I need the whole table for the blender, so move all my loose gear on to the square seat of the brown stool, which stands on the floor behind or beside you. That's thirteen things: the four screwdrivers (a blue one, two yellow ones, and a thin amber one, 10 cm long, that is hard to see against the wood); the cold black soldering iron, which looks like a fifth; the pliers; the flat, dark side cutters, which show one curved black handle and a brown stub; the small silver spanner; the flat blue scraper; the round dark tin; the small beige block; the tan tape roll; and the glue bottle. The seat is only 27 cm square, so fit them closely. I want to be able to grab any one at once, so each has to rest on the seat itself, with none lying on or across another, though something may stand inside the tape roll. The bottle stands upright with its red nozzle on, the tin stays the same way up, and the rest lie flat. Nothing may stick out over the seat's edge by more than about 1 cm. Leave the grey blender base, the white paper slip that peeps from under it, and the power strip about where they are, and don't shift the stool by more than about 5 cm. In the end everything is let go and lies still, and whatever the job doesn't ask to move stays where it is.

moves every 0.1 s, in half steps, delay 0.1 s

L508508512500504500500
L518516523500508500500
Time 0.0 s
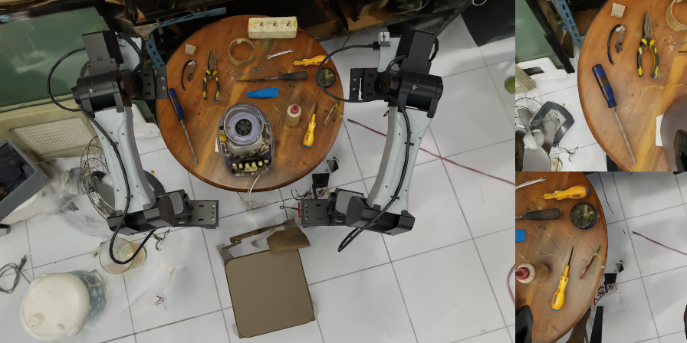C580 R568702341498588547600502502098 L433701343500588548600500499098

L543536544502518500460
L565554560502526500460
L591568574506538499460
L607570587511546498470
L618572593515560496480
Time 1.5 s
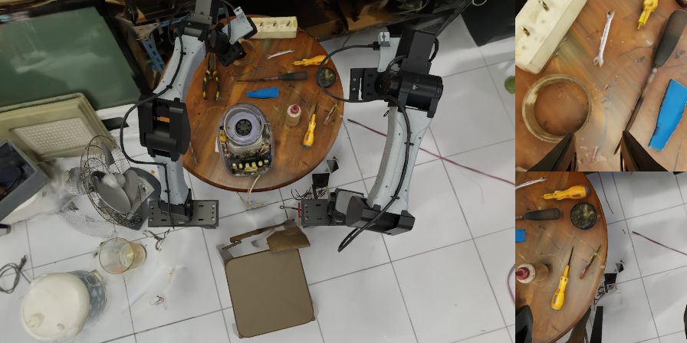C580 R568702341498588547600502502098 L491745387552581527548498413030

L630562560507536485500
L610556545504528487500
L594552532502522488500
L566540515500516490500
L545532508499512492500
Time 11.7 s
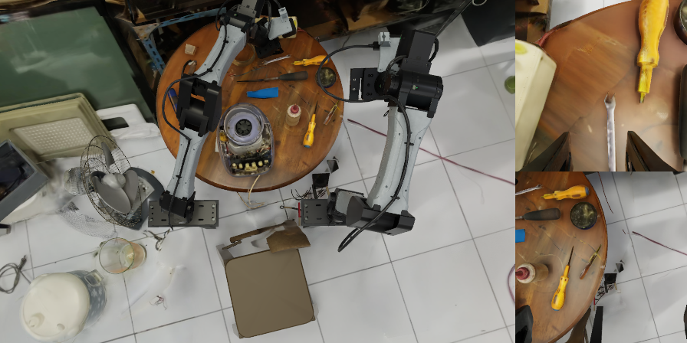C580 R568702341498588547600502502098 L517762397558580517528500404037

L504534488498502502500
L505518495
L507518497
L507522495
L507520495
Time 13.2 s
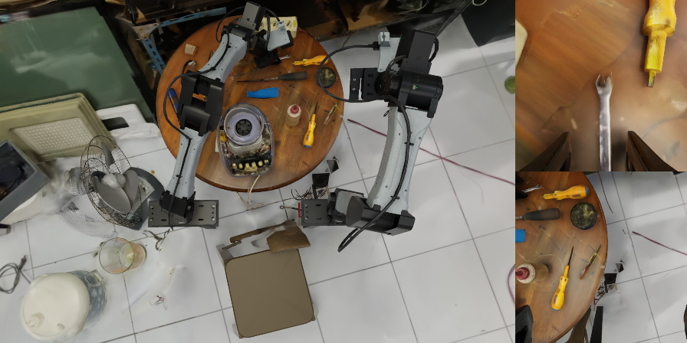C580 R568702341498588547600502502098 L517773396557581516528499404037

L505508493
L505508493
L505508493
L505508493
L505506493
L505502495
L503502494
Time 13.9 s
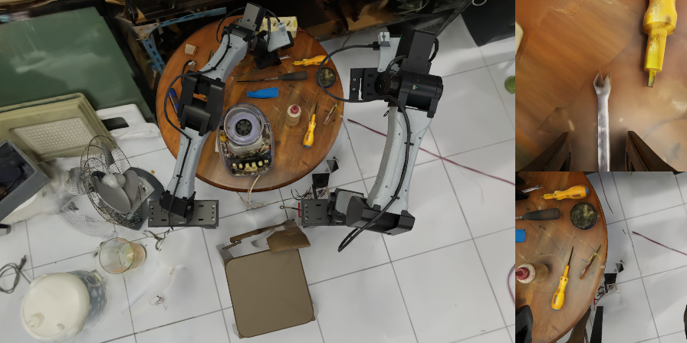C580 R568702341498588547600502502098 L517774395557581516528499404037

L501502496
hold
hold
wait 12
L498502498498500502464
L498502498500500502464
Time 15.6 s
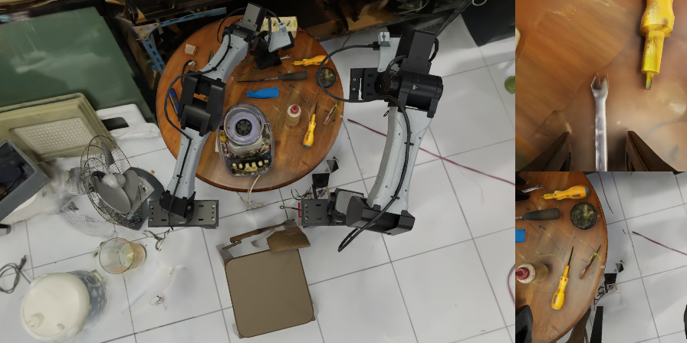C580 R568702341498588547600502502098 L517774395557581516528499404026

L500500498500500502484
L500500500500500502487
L500500500500500502487
L500500500500500502487
L500494500
L500488500
L500474502502500500490
L501460504
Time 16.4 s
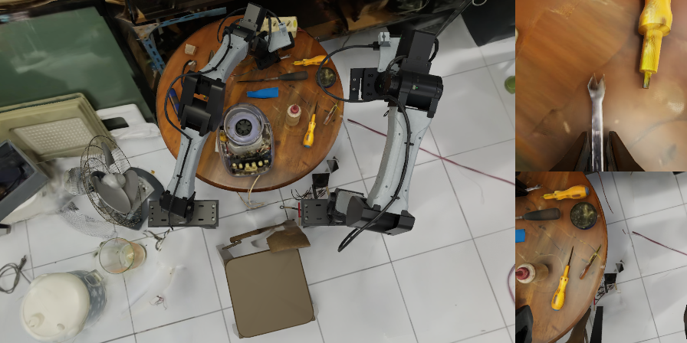C580 R568702341498588547600502502098 L517774395556581515528498404014

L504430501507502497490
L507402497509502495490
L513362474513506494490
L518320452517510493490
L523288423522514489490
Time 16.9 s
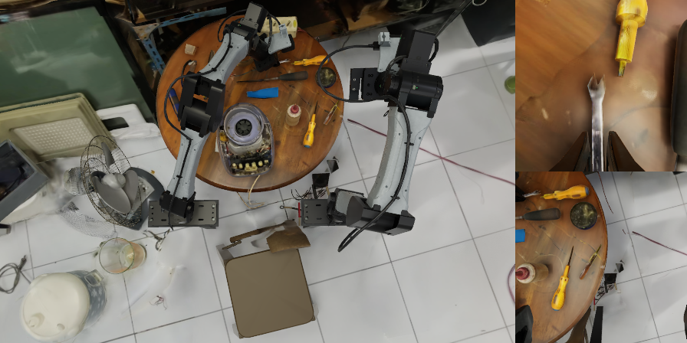C580 R568702341498588547600502502098 L516770389553584509527493404014

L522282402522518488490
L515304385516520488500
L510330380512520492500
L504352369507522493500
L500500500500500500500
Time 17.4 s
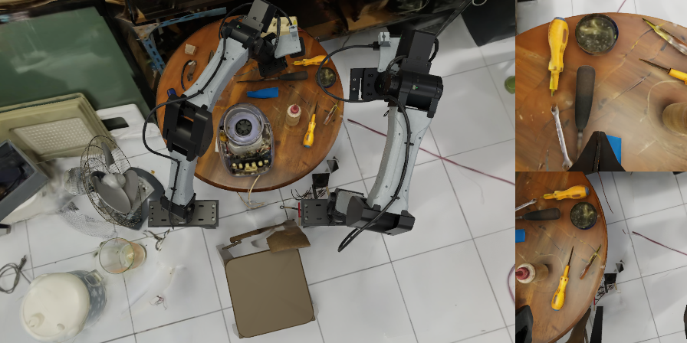C580 R568702341498588547600502502098 L520738368556582508516499401000

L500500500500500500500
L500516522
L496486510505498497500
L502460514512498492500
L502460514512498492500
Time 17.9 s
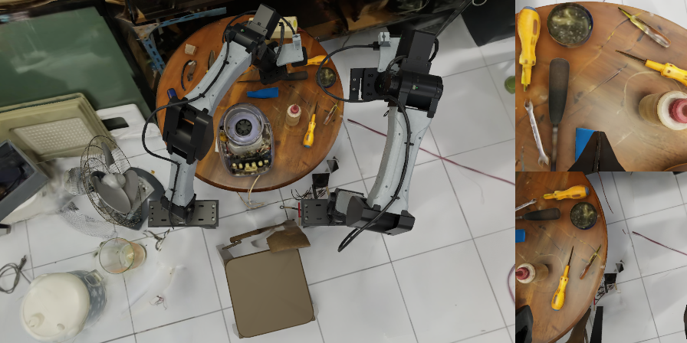C580 R568702341498588547600502502098 L520741364553585502514494401000

L502460514512498490500
L500466526511496494500
L502474537512494498500
L494492562511488508514
L483520580507480519512
L470560596497468528521
L457588600490458535512
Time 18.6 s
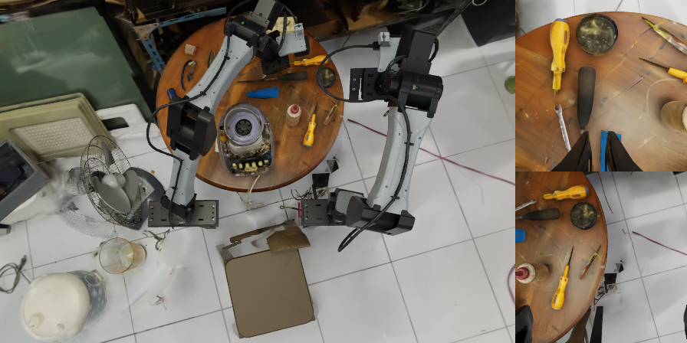C580 R568702341498588547600502502098 L521739372550586511518502402015

L457586586491458531507
L460576570491460527500
L469556541493472519500
L479540529498480512500
L483524515499486506500
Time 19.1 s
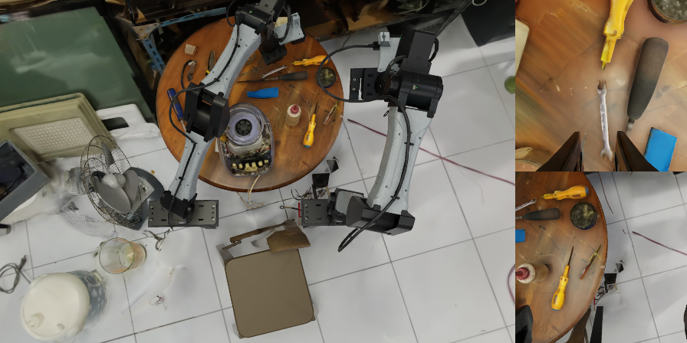C580 R568702341498588547600502502098 L516753386533593515537502407024

L488516512499490504500
L492508513500492500500
L496506513
L496506513
L496506513
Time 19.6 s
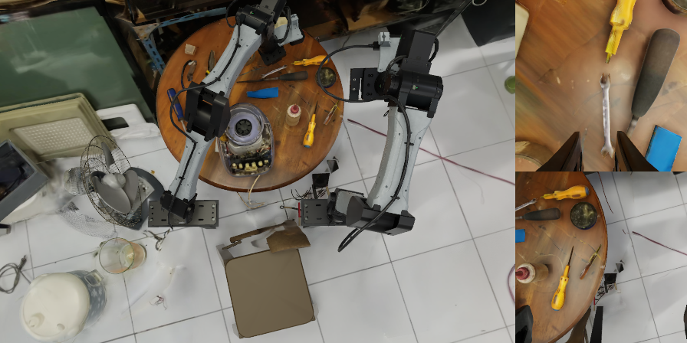C580 R568702341498588547600502502098 L515755386530594515540502408024

L496506512
L498504510
L501504506
L504502503
hold
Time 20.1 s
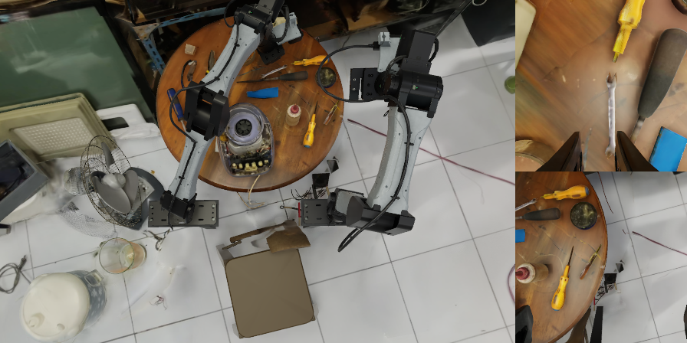C580 R568702341498588547600502502098 L514756388530594515542502409024

hold
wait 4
L500510498
L500520498500502502500
L497536491497502504500
L496544485495502505500
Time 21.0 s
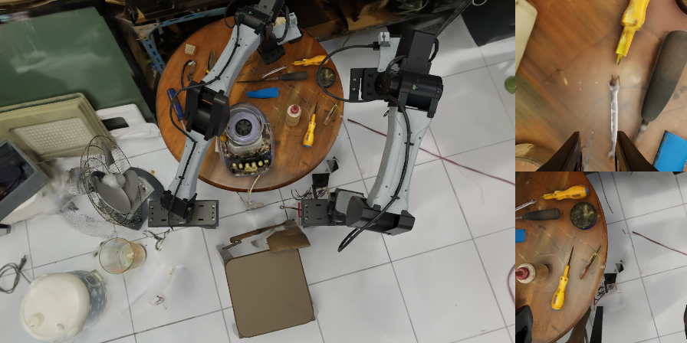C580 R568702341498588547600502502098 L514757388530594516542502409024

L495554481493502507500
L497548483495504505500
L501542484497504504500
L500532486
L504524488
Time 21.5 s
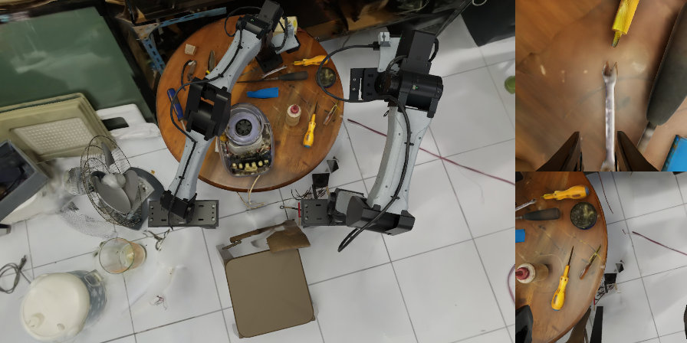C580 R568702341498588547600502502098 L512768386526596511542499409024

L505516493
L507512495
L505510493
L507508493
L506508491
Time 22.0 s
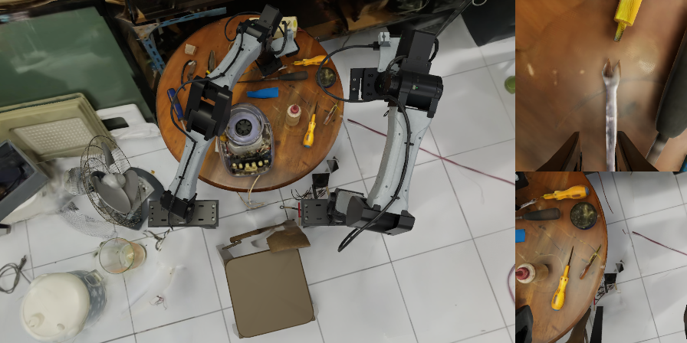C580 R568702341498588547600502502098 L512773386526596511542499409024

L506506491
L504508490
L504512488
L502512486
L502512486
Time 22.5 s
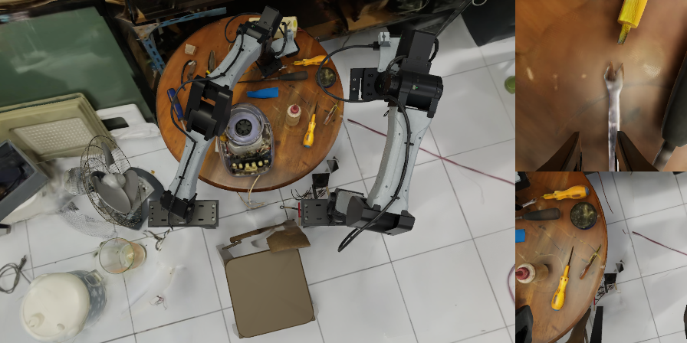C580 R568702341498588547600502502098 L513774387527596513542500409024

L501512484495504503500
L501512484495504503500
L501512484495504503500
L501512484495504503500
L501512484495504503500
L501510484495504503500
L501510484495504503500
L501510484495502503495
L500510486495502503495
L500510486495502503494
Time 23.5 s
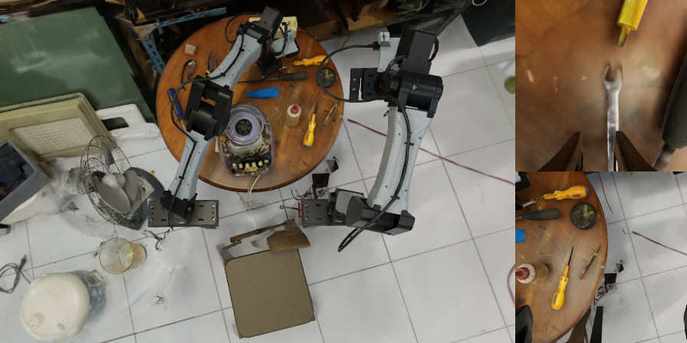C580 R568702341498588547600502502098 L513774386527595513542501409021

L498510488495502503494
L498510489495502503494
L495510491498502502494
L495510493498500502495
L495510495498500502495
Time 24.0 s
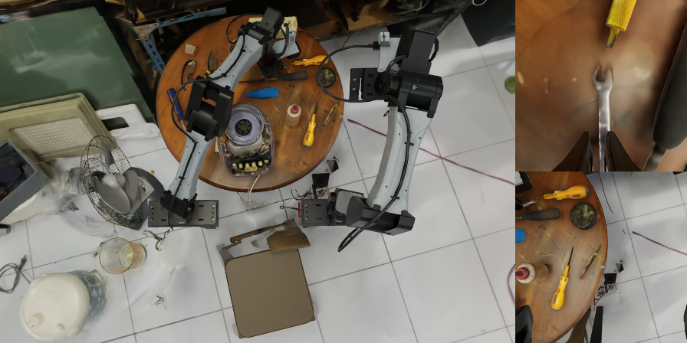C580 R568702341498588547600502502098 L514774385527596512541500409010

L492510497497500504495
L493510495497500504495
L493510495
L493510495
L493510495
L493510495496500501507
L493510495
L495508495
L493508495
L493510495
L493510495
L495508495
L495508495
L495502495
L495496495
L495488493496500501524
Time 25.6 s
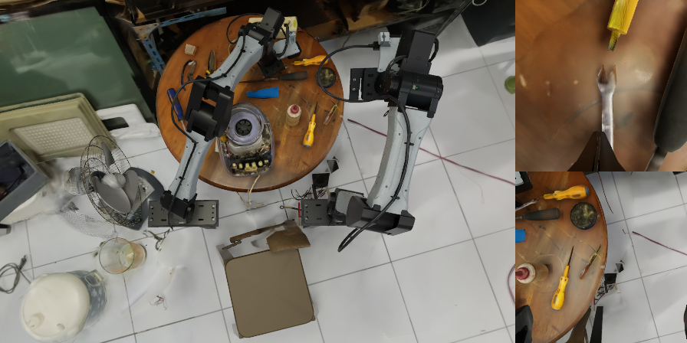C580 R568702341498588547600502502098 L514774386527595513541501409000

L495482491496500501524
L496482489496500501514
L499480492
L499480494
L501480494
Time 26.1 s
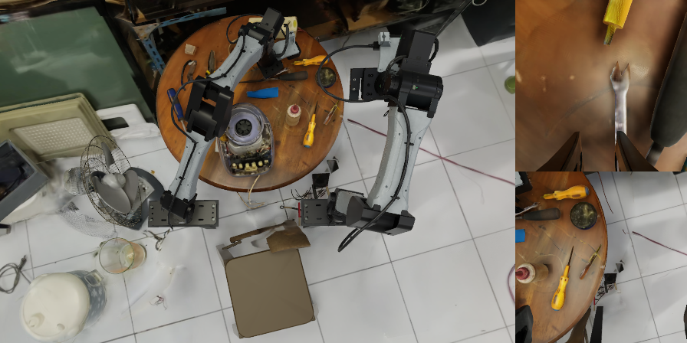C580 R568702341498588547600502502098 L513774385526596512541500409023

L501480494
L501480494
L501480494
L501480496
L500480498
L503480505
L506480511507500497500
L508480515509500495500
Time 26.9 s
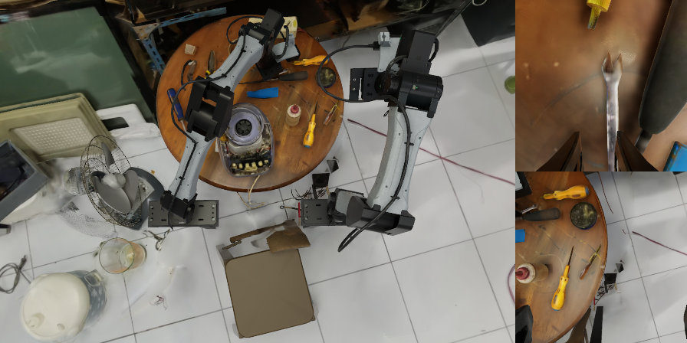C580 R568702341498588547600502502098 L512774382524597508540497409023

L508484515509498495500
L506484513507498495500
L506486511507500497500
L505486509
L503488507
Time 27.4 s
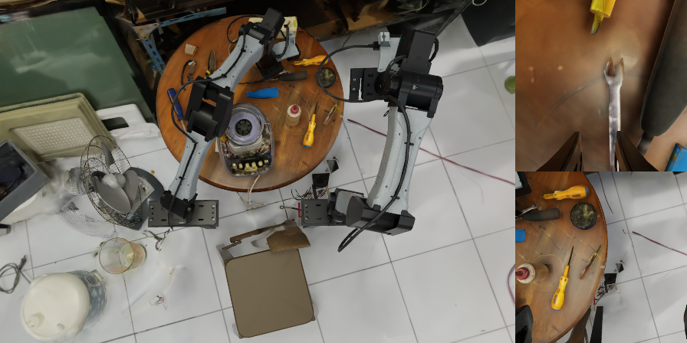C580 R568702341498588547600502502098 L513773383525597509540498409023

L503488507
L501488504
L500490502
L500492502
hold
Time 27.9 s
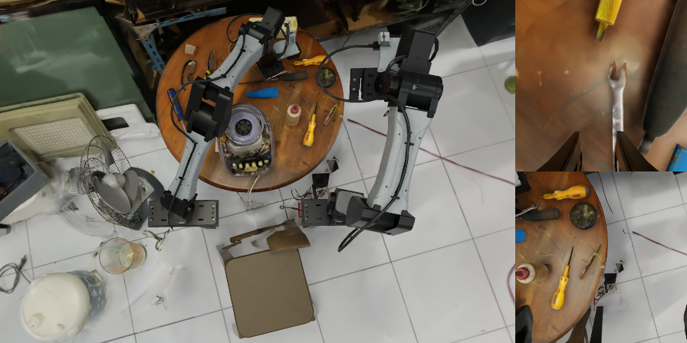C580 R568702341498588547600502502098 L513772384525596511540499408023

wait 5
L500500498
L500496498
L498488498
L499482496
L495468495
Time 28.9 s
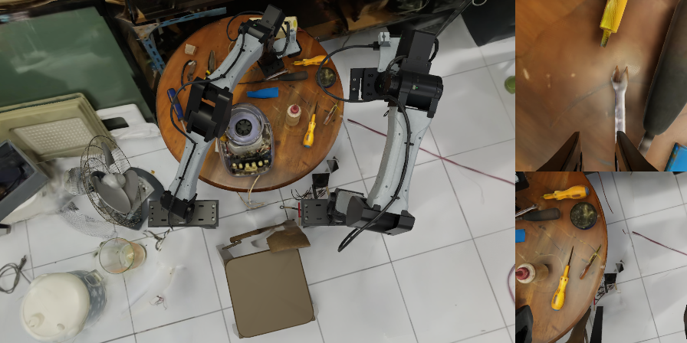C580 R568702341498588547600502502098 L514770385526596512540500409023

L493454495
L465450492495494505507
L437452489492488511507
L389466485485478520538
L349470491482466525534
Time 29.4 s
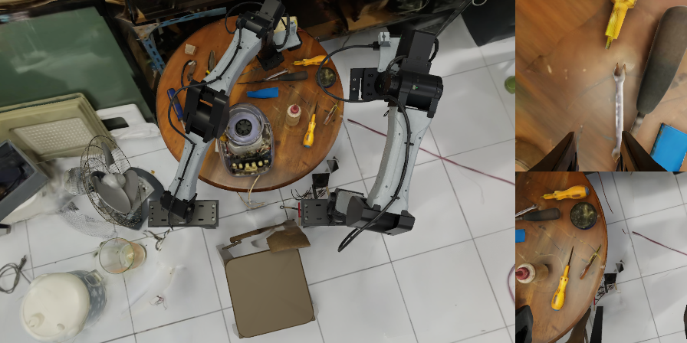C580 R568702341498588547600502502098 L511760385525596513542502409038

L320490498479450527518
L312508499475438526500
L311524491472424524500
L314534483470416521500
L323528479471416515500
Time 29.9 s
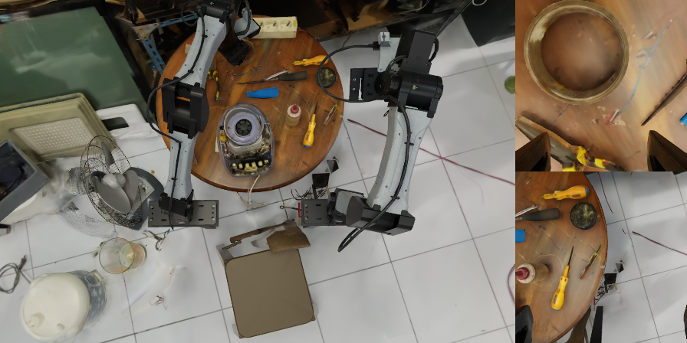C580 R568702341498588547600502502098 L478757388508599510570501429064

L331516482476420512500
L357514482481432507500
L379514482485442506500
L420528481487460504500
L449538479488472502500
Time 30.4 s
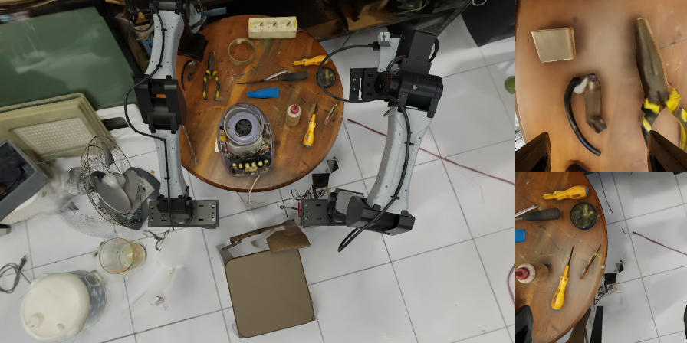C580 R568702341498588547600502502098 L448757388501600504594500467064

L477538480488484500500
L488528486492490501500
L493518491494494501500
L494518489494494501500
L494518487494496501500
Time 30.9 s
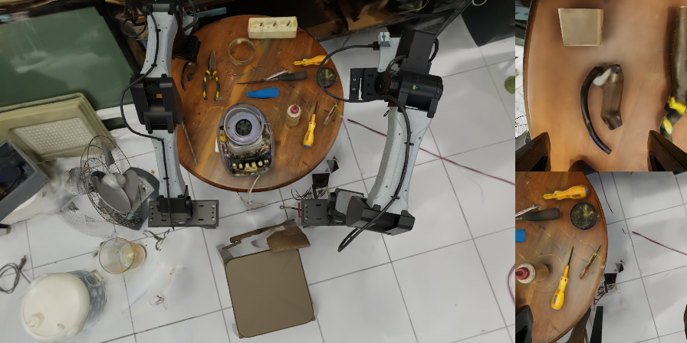C580 R568702341498588547600502502098 L444760387500600502596501474064

L494518487492496499500
L496514489494496499500
L495506495
L495506495
L497506495
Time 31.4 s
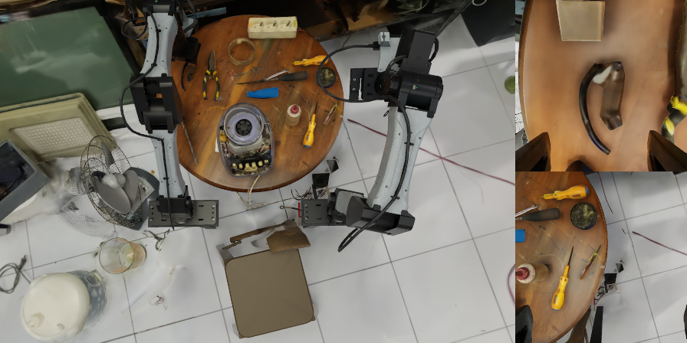C580 R568702341498588547600502502098 L444761387500600500597500475064

L499506496
L501506494
L501506496
L501504496
hold
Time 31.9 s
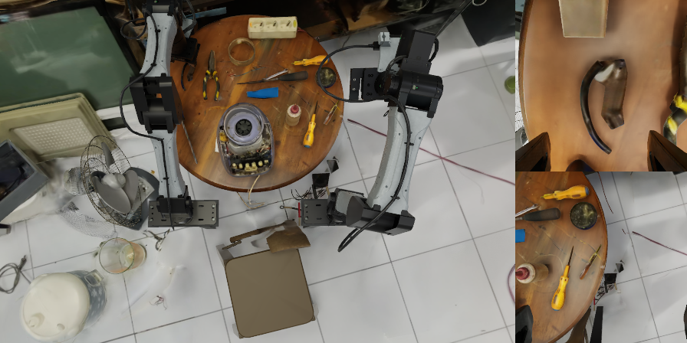C580 R568702341498588547600502502098 L443762386500600500597500476064

hold
L502514498
L502524498
L504540499
L505542505
L506532511506502501500
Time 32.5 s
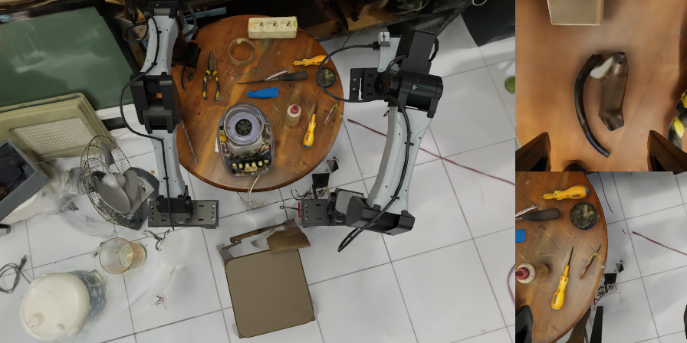C580 R568702341498588547600502502098 L443766384500600495597499476064

L507524517510502500500
L505520521510502500500
L503518517508502499500
L505514517508502499500
L506516513506502501500
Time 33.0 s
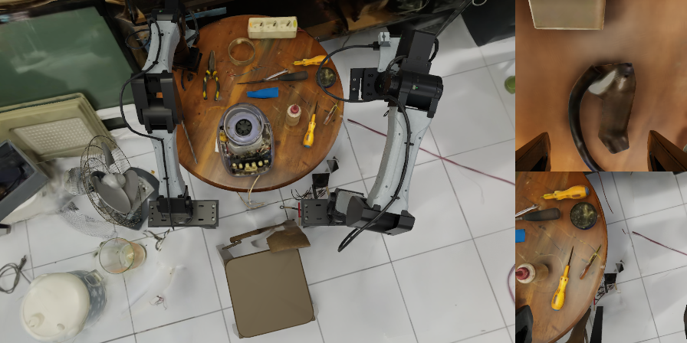C580 R568702341498588547600502502098 L443772384500600496597499476064

L506516511
L504514511
L503518509
L503520507
L503518507
